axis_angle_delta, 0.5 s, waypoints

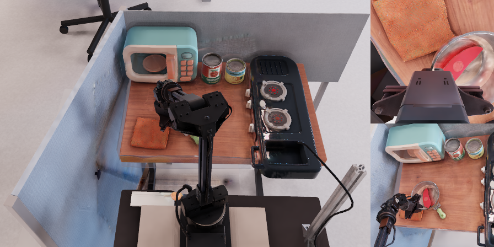R 262 86 70, 9 -6 -99, 89 -43 11, 8. Camera -366 38 889, 61 1 -79, 1 -100 0

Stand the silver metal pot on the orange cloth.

position: -4.3 8.0 -2.4; rotation: 0.02 -0.15 0.99 9.7; gripper: 0.0
